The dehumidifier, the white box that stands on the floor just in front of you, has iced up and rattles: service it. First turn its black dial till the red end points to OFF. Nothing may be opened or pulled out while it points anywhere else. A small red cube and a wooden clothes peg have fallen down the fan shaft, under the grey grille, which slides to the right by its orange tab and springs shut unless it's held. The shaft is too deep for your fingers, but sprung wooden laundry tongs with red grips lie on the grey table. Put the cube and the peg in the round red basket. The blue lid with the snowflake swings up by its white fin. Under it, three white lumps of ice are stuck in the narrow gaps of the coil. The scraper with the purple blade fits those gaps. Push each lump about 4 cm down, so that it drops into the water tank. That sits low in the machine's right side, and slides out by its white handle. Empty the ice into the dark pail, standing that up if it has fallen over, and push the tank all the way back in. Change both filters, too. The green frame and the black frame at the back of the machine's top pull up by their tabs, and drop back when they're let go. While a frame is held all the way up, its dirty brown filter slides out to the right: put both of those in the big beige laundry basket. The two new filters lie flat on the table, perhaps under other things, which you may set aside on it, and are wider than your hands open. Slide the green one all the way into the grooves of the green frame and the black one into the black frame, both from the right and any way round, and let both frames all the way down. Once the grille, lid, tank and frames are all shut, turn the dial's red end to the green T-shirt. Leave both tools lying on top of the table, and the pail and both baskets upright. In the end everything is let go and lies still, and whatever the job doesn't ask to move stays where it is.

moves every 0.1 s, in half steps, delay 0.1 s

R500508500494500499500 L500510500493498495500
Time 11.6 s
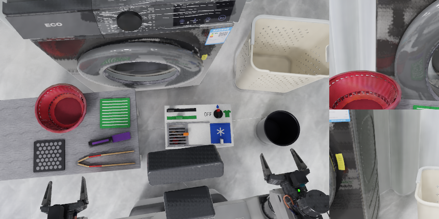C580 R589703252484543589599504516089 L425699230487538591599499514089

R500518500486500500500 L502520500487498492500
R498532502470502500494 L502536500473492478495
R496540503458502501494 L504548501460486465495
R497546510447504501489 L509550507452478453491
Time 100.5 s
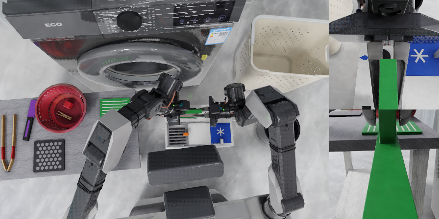C580 R528752290409542498497499600006 L518735289551586502503501400009

L498496500
L498496500
L498496500
L498496500
R512502500 L498496500
R526502501 L498496500
R544504502 L496498498
R554504501 L496496498
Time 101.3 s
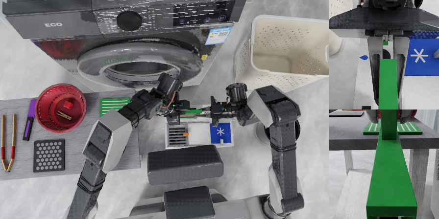C580 R530752290409541497496498600006 L518735289551586502503501400009

R561504500 L498496498
R563504500 L498496500
R562502502 L498496500
R560502504 L498494500
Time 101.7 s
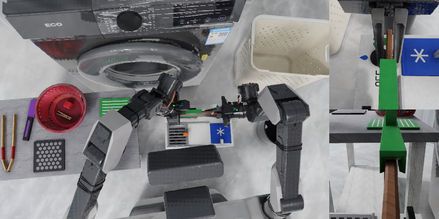C580 R541752290409542497496498600006 L518735289551586502503501400009

R560502504 L498494500
R562502504 L498496500
R560500504 L498496500
R558500505 L498494500
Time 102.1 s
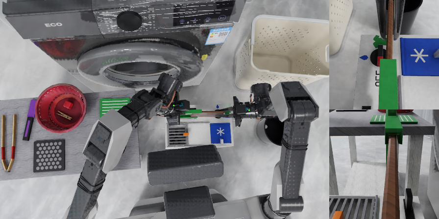C580 R553752289409542497496498600006 L518735289551586502503501400009

R546500504 L498496500
R536502505 L498496498
R518500502 L498496498
R506500503 L498496500
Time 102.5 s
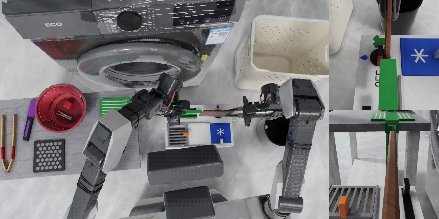C580 R561753290410543498497499600006 L518735289551586502503501400009

L498496500
L498496500
L498496500
L498496500
L498496500
L498496500
L498494500
L498496500
L498496500
L498496500
L498496500
R516490500 L498516500
R530480502 L498538500
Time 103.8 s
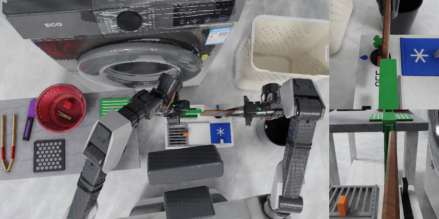C580 R562752290409542497497499600006 L518735289551586502503501400009

R555464527496512498495 L498576498
R571452545495522495495 L498606500
R570452569493536489495 L498622500
R560456586490548487495 L498620500
